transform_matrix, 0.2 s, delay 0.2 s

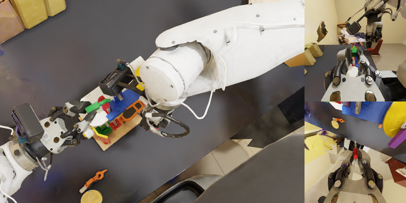R 333 -39 269, -5 24 -97, 29 -92 -25, 12. L 424 61 316, -1 -99 13, -100 1 1, 13. Camera 208 46 1001, 22 -15 -96, -56 -83 0
right matrix: 0.954 0.293 -0.054 0.333 0.298 -0.924 0.241 -0.039 0.021 -0.246 -0.969 0.269; gripper: 0.012
left matrix: 0.009 -1.000 -0.006 0.424 0.134 0.007 -0.991 0.061 0.991 0.008 0.134 0.316; gripper: 0.013

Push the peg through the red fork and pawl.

right matrix: 0.989 0.143 -0.030 0.345 0.146 -0.955 0.260 -0.007 0.009 -0.262 -0.965 0.280; gripper: 0.000
left matrix: 0.010 -1.000 -0.007 0.424 0.133 0.009 -0.991 0.061 0.991 0.009 0.133 0.315; gripper: 0.000
